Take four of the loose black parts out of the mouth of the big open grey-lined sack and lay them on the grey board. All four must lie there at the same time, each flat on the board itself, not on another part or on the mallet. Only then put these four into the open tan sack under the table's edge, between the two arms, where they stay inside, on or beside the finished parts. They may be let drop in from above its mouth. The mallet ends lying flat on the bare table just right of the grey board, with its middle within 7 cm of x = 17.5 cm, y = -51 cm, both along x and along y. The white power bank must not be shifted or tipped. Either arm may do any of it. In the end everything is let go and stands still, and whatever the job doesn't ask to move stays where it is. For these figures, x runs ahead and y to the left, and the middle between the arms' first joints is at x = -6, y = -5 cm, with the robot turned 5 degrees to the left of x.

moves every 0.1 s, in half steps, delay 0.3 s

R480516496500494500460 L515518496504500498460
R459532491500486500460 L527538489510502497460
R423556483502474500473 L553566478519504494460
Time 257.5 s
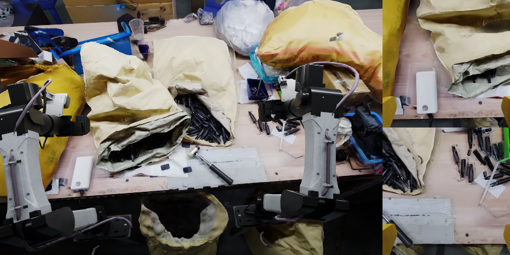C558 R575653358495587549600500508094 L400654348498587549600500504094

R400566474504466500492 L574578466527504491478
R383576466504462500500 L589596458530504487489
R379584468504464500500 L591606458530502485500
R379590468502464502500 L589614458530500483500
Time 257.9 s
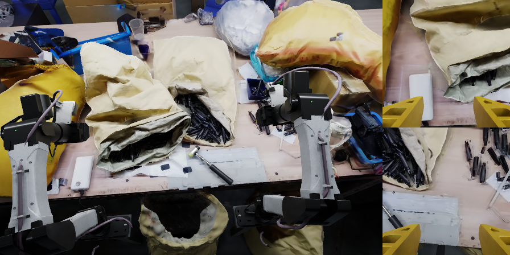C558 R564663357488588546597501524047 L407666346501583556600499501034

R381592468502466502500 L585616460528498483500
R383592468502466502500 L575616464526494483500
R383592466500466502500 L566616471524490485500
R391594469500468500500 L539610496518486488500
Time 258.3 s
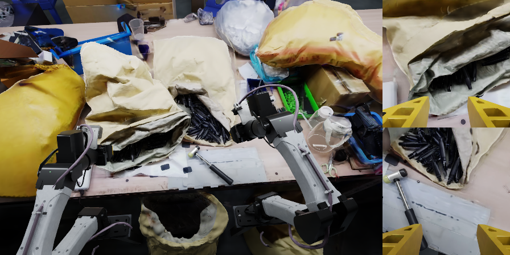C558 R544677353477587543589500546047 L423683340511572569599493492033

R396604474498470498500 L514606516513482491500
R428612478496478498500 L495582526506482497500
R456616483496486498500 L492572519498488500500
R483598488496496498500 L492540513498494502500
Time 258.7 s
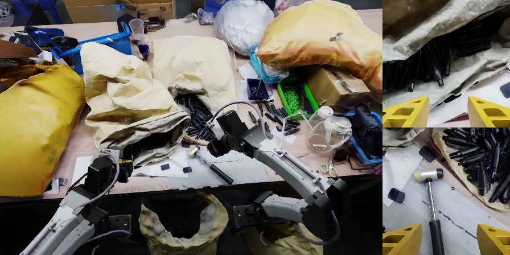C558 R523692348466586538575500566047 L436703337519559578598487486033

R493582491 L495516505
R499546494 L496500504
R500520496 L497492506
R498504498 L497494506
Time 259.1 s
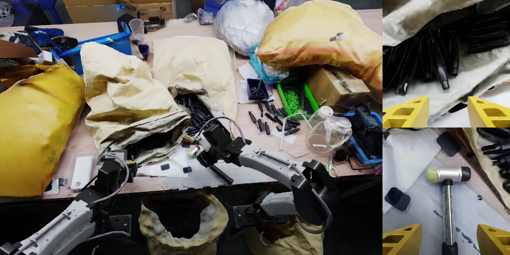C558 R516712346464587534568500573047 L436714340515560579599487491033

R496500502 L497492506
R496500502 L496496504
R496500500 L496498502
hold
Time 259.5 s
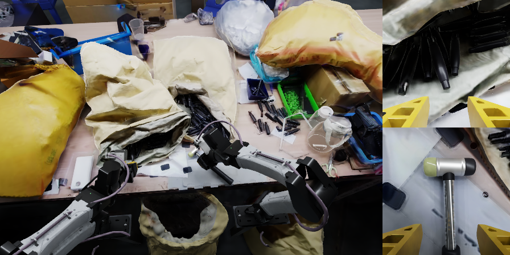C558 R516715345464588533568501573047 L436714340515559579599486491033

hold
hold
hold
hold
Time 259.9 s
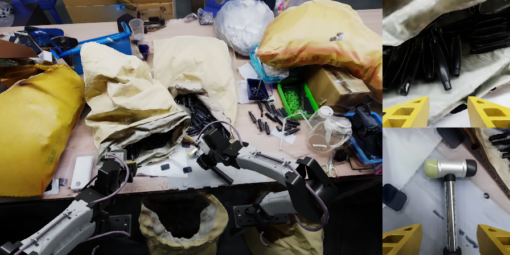C558 R516715345464587533569501573047 L435714340515559579599486492033

R502518500495498495500 L501514508490498503500
R502538498491496489500 L504530517479496508500
R504552498485496486500 L505536523473496511500
R504550498485494486500 L512518536477494509500
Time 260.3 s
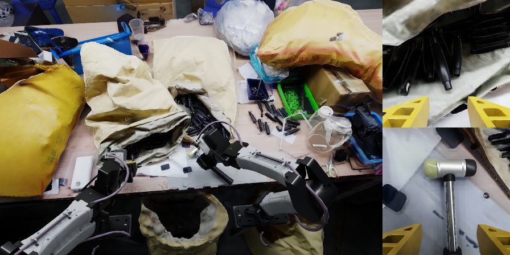C558 R516715345464587533569501572047 L435714341514559579599487492033

R500542502487494488500 L508516533481494508500
R495536505489494491500 L506514531483496504500
R491516511495496495500 L505514525486496502500
R486496516 L507512525486496500500
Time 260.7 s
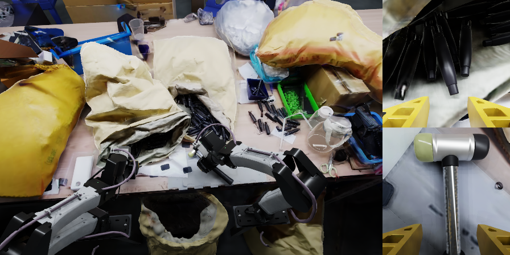C558 R518725343473593524569501573047 L435721345506572569600494497033

R486488516 L508510515490498501500
R486488515 L507506507492500499500
R486488515 L506504501494502499500
R488490513 L506504501494502499500
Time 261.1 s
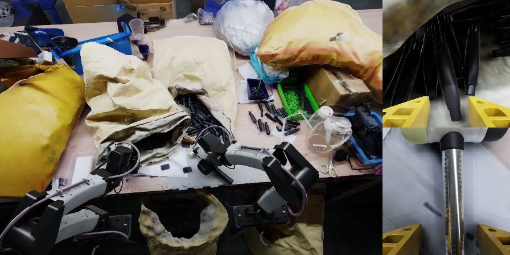C558 R518729342476595521569501573047 L435723349503575566600496500033

R493492507 L506504499494502499500
R496496504 L506504499494502499500
R498498500 L506504499
L506504499
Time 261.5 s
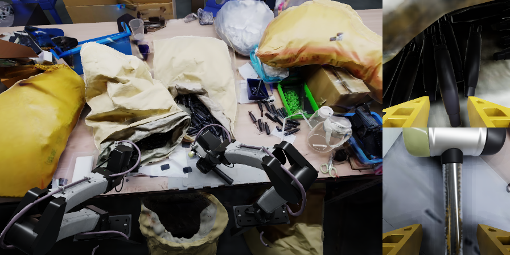C558 R517727344475594522568501574047 L435723349503575566600496500033

L504502498
L502502496
L502502496
L502502498
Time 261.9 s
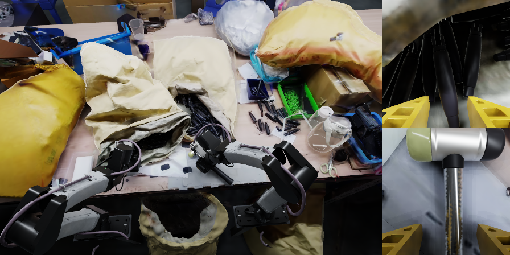C558 R516727344474594522567501574047 L435723350502576565600497501033

L502502498
L502502498
L502502496
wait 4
R502500500500500500460 L502502498500502500467
R502500500500500500460 L502502498500502500467
R500500500500500500476 L496502498500500502486
R498502498500500500488 L494502499500498504486
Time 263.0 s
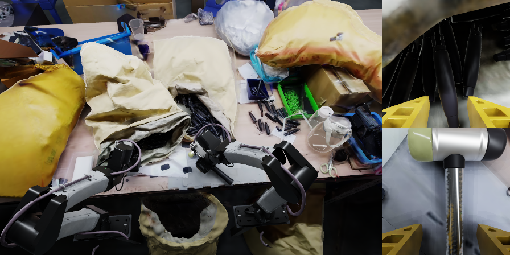C558 R516727344474594522567501574025 L436723349504577564600495500014

R498502498500500500488 L494502499500498504486
R500502498500500500488 L494500499
R500482498505500505490 L495484487508500499490
R498464498511500509490 L497470473515502496490
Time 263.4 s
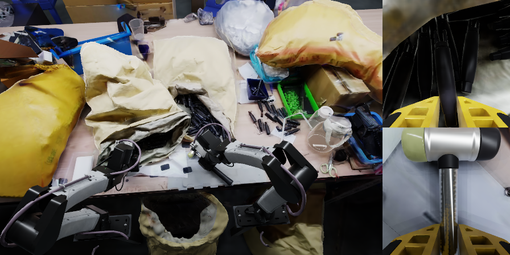C558 R516727345475594522567501574014 L436723349504577564600495500014

R520434502515506514490 L508452449512504497490
R541412507516512516490 L526438437510508501490
R587414512509524509490 L580440453514522504490
R620426520502534500490 L625440480522530505490
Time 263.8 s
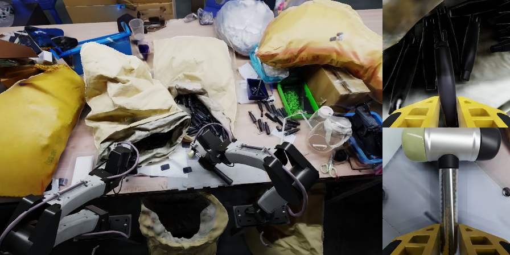C558 R516725345473593524567501574014 L435721345505576565600495498014

R642450523498540498490 L657448504522532503490
R639456530502540500490 L665452519520530500490
R639462534508538503490 L672456530519526492490
R641474531510536501490 L678458531515528490490
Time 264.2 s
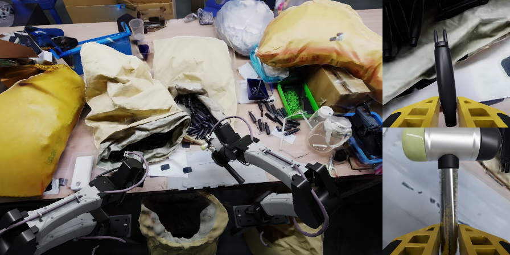C558 R536713345478594527581502558014 L454718332516578561596501473014

R641482531510534499490 L682464529513530489490
R642490523508532499490 L686466526511534489490
R633502519510530497490 L693466520510540487490
R622514520513526495490 L697468517508542487490
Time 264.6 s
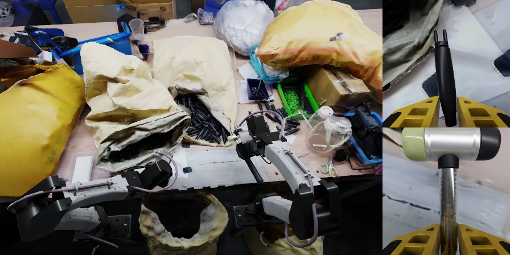C558 R562710351486593534595502532014 L481717335527576559590503456014

R608528523515522494490 L694472514508542487490
R599544512511522493490 L688474514507540489490
R574560501500516496490 L667482517508530487490
R555564496494512501490 L649488521508522487490
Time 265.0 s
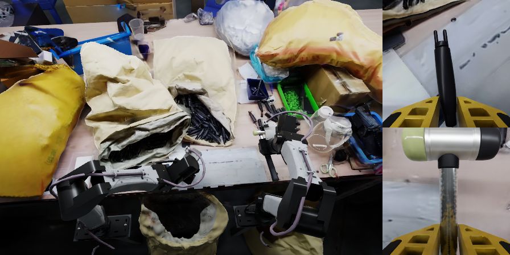C558 R585711355497590543599498511014 L509717337539575553579502439014

R527560493487506505490 L614502521505514491490
R509554493485502506490 L596510523505508493490
R498546496487498507490 L568514518505506495490
R502540500487498507490 L551516512502504496490
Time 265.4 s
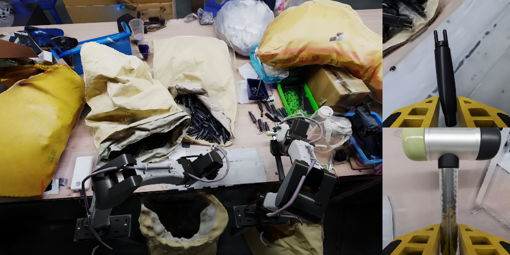C558 R596719356502591542600497501014 L529719340547573549572501430014

R504522502494498503490 L539514509
R505504509 L537510508502502496490
R507500509 L533498508505502495490
R507500509 L528494505505502495490
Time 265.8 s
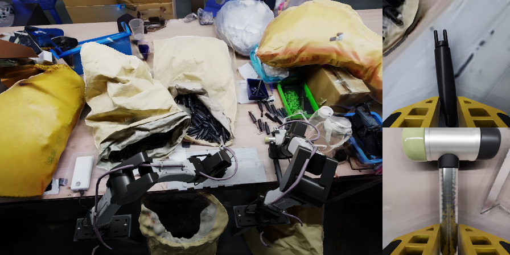C558 R596727354497595533600502501014 L537727343546575547570502429014

R507500509 L522494503
R507500509 L522494503
R507500509 L522494503
R507500509 L522494503
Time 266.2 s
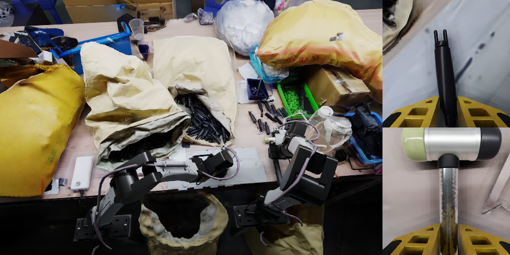C558 R596727354497594533600503501014 L538727343547575547570502428014

R507500509 L518494502
R507500509 L512494501
R507500509 L506496501
R505500509 L504496500
R505500509 L504496500
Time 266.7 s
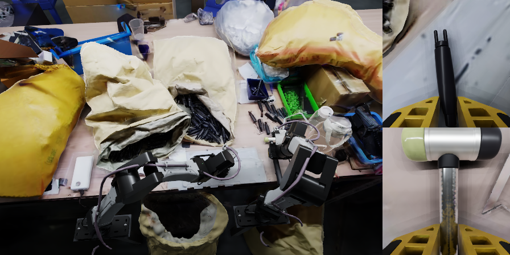C558 R596727354497594533600503501014 L540727344548574548569501428014

R507500509 L502496502
R507500509 L502496502
R507500509 L500496502
R505500509
R507500509 L500496502
R507500509 L500496502
R507500509
R505500509
R505500509
R507500509502500498514 L500496502500498500514
R507500509502500498513 L500496502500498500507
R505498509502500498510 L500496502500498500505
R504496502
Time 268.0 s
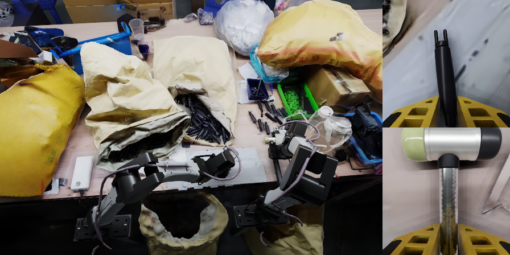C558 R596727354497594533600503501014 L541727343548573548569501428015

hold
hold
hold
R500480500506500497500 L496482496500500498500
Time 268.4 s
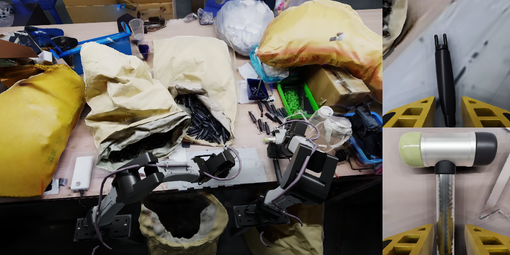C558 R596728355497594533600502501026 L541727344548573548569502428021

R500462500513500493500 L496462496501500494500
R496434496515508492500 L467442490503494488500
R489420487513516493500 L439420485504488484500
R477412471500530500500 L393422482505476478500
R473402469493544505500 L363436486505466476500
R478408479494546503500 L334464487500458482500
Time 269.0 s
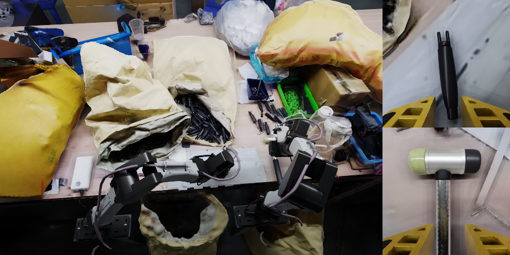C558 R596719355501592539600499499026 L536724342548573549571501429021

R487422486496544502500 L324480490498454484500
R495456489498532502500 L322478493500452482500
R499480492498522500500 L319474499500450480500
R501492492498512498500 L319476499501448478500
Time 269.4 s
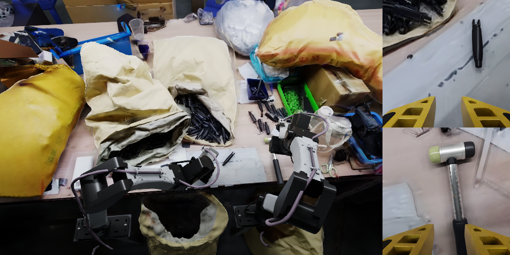C558 R591705351504594534598502483026 L515716337547567558580495441021

R499494492498508498500 L321478497503450478500
R499494494 L323488500500452480500
R497494494 L323496501500454484500
R498494496 L332508511500458486500
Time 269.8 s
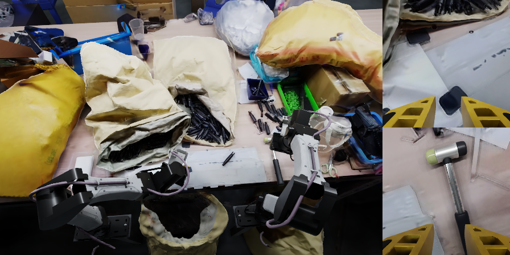C558 R592703350506594533597502476026 L490712336539563567590488459021

R500494498 L343516518499466488500
L356528524497474492500
L371540521495486495500
L420552517492500499500
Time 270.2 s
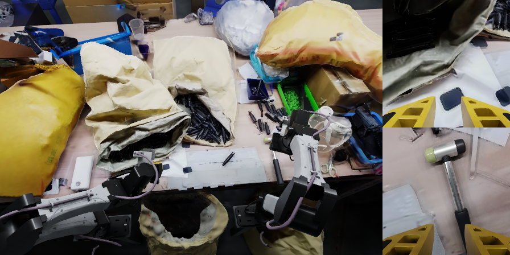C558 R591703350507594533596502474026 L462708338527558577596478482021

L462556516494510499500
L496548502492516501500
L498546486490514503500
L500528482494512501500
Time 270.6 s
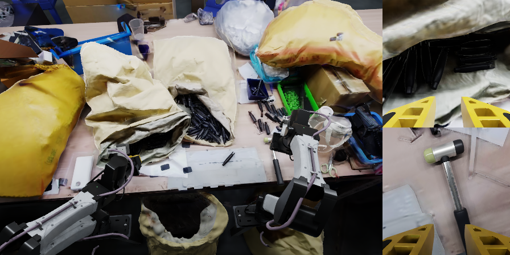C558 R592702350508594533596501473026 L441709347517554583596473499021

L498520484496508502500
L498522484496506502500
L496520485496504502500
L497514490
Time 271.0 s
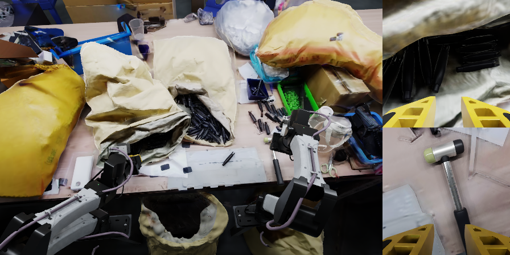C558 R592702350508594532596501473026 L441713347519557580596474495021

L498506496
hold
hold
hold
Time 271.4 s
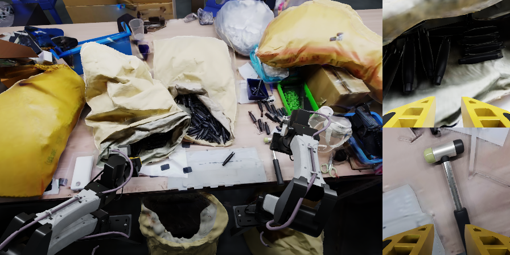C558 R592702350508594532596501473026 L441716345520559578597475494021

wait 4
L499510508496492502500
L500522516490484503500
L502532520485478504500
L504522533490474503500
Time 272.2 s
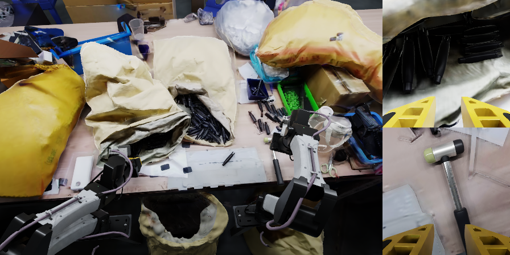C558 R592702350508594532596501473026 L441716346520558579596474494021

L501524530488474503500
L497526526487476505500
L495522522490480503500
L496522518490486503500
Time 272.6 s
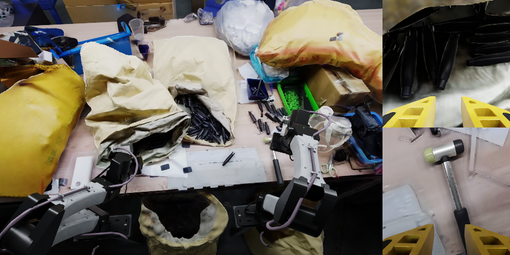C558 R592702350508594532596501473026 L441720349512564576597477503021

L498520516490488503500
L498520518490490501500
L501516510490492501500
L502514504492494499500
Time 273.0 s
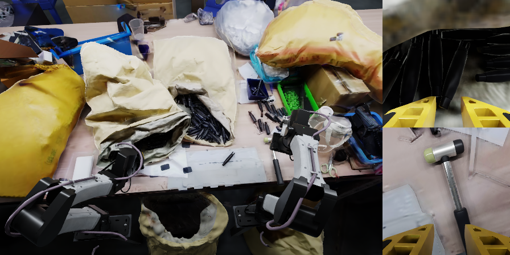C558 R592702350508594532596501473026 L440722354505566575597480512021

L502512500492496499500
L502512500494496499500
L502512500494496497500
L502512498494496497500
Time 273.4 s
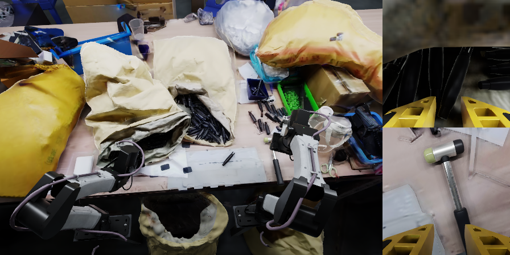C558 R592702350508594532596501473026 L440723355502567574597481514021

L502510496494498497500
L502510496494498499500
L502510496
L500508496
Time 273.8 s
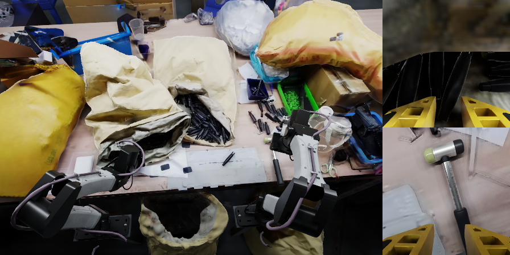C558 R592702350508594532596501473026 L440723356502567574597481516021

L501508494
L503508494
L503508494
L501508494
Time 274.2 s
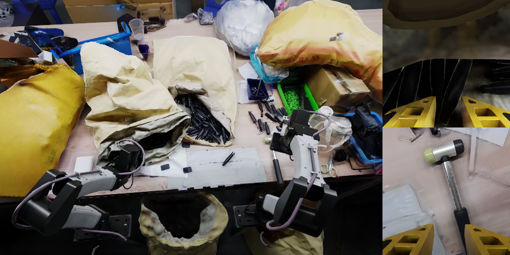C558 R592702350508594532596501473026 L439724356500568573597481517021

L501506494
L501506494
L500506496
L500504496
L500506496
L500504496
L500506496
L502506496
L502506496
L501506494498502500478
L501506494498502500478
L501506494496502500488
L501506494496504500488
L503504494498504500488
L505504495
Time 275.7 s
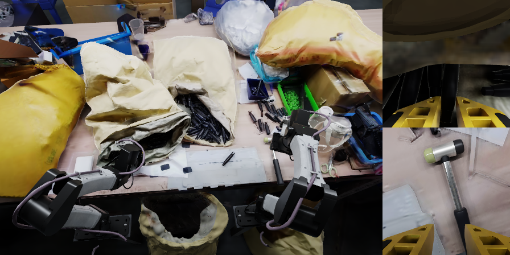C558 R592702350508594532596501473026 L439724356500568573596480518012

L503504494
L503504494
L502504496
L502504496
L502504496
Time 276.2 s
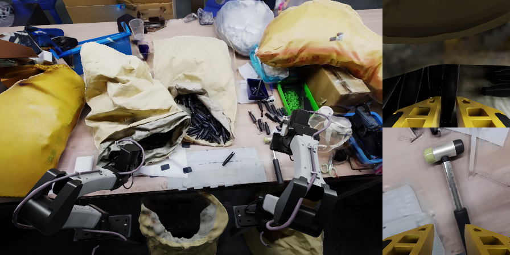C558 R592702350508594532596501473026 L439724356500568573596480518012

L500504496
L502504496
L502504496
L500504496
L500504496
L501504494
L501504494
L504486484504502496490
L505468472511504495490
L520450448508508499490
L538434434504510504490
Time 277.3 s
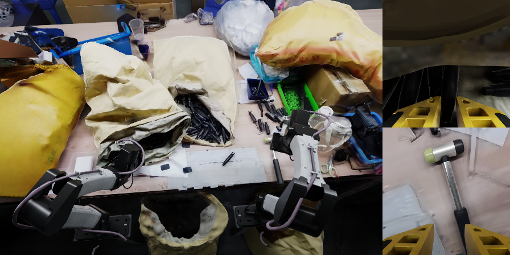C558 R592702350508594532596501473026 L439724356501568573596480518012

L578436439504524521490
L618436451504540531490
L655438470513548524490
L669440481523546511490
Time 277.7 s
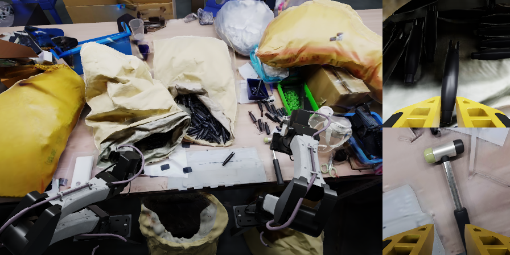C558 R592702350508594532596501473026 L444719342504572569599488507012

L674436496533540496490
L679434505540534487490
L682434507541534481490
L681438503540534483490
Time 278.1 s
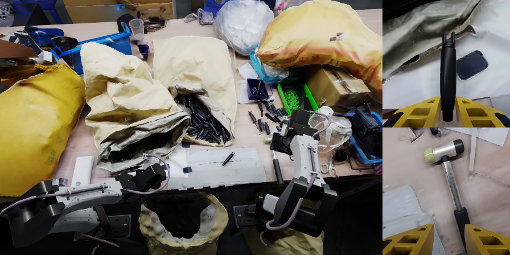C558 R592702350508594532596501473026 L470720330519577560596500471012

L681438501538536482490
L686438495536538482490
L684442497535536480490
L684444495533536480490
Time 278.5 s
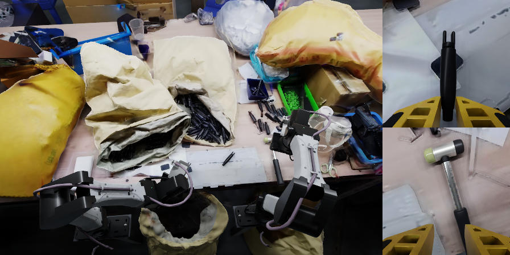C558 R592702350508594532596501473026 L496720325538570560586497449012

L664454511526524483490
L648460525522512484490
L622468538520500484490
L604474542518494484490
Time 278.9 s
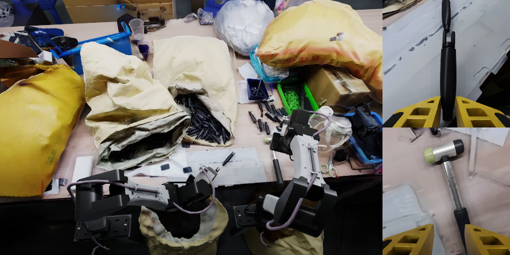C558 R592702350508594532596501473026 L526721321557562554569498428012

L574478539516490486490
L554480537514488487490
L538488535513488491490
L528500534511488495490
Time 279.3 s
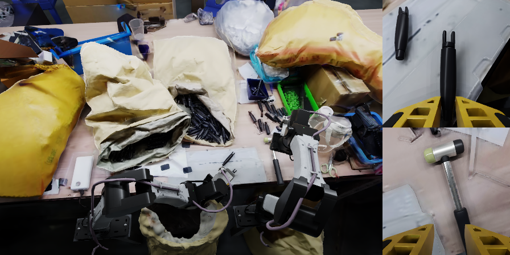C558 R592702350508594532596501473026 L540725323560561552566500425012

L519498530511488495490
L511498525510488497490
L507498523510488499490
L505498525510488499490
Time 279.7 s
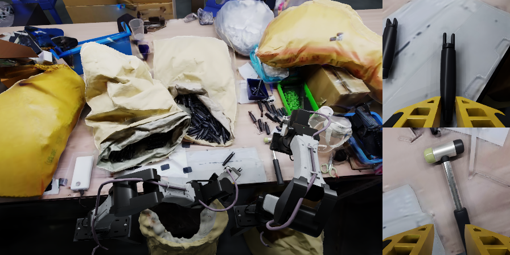C558 R592702350508594532596501473026 L544726324561559553566499425012

L505498525510488499490
L505498525510488499490
L505498525508488499490
L500498520508490499490
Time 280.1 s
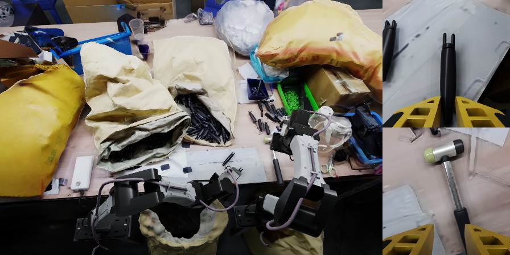C558 R592702350508594532596501473026 L545726324561559553566499425012

L500498518508490499490
L498498516506492499490
L496498516506492501490
L496498516506492501490
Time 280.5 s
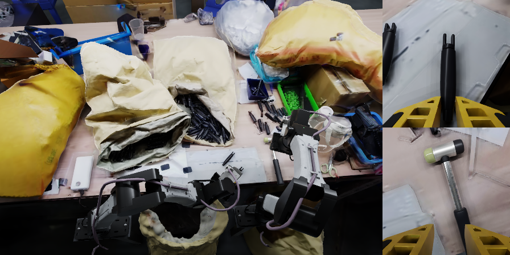C558 R592702350508594532596501473026 L546726325561558554567499426012

L497498512506492501490
L497498512506494501490
L497498510504494500490
L497498510504496500490
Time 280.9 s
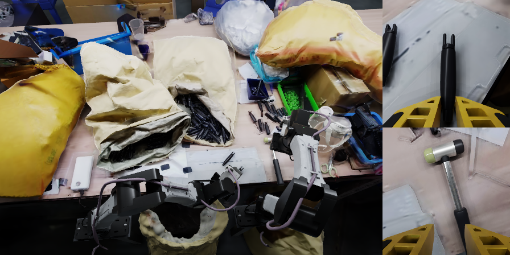C558 R592702350508594532596501473026 L546725326561557555568500426012

L497498508
L497498506
L498498504
hold
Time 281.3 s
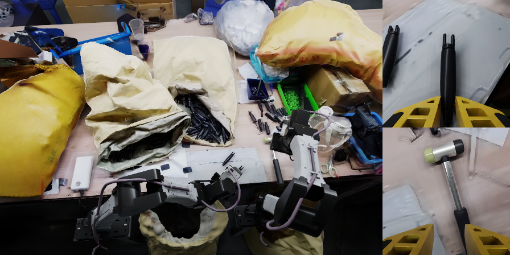C558 R592702350508594532596501473026 L546725326560556557568501427012

hold
hold
hold
L500498502500500500514
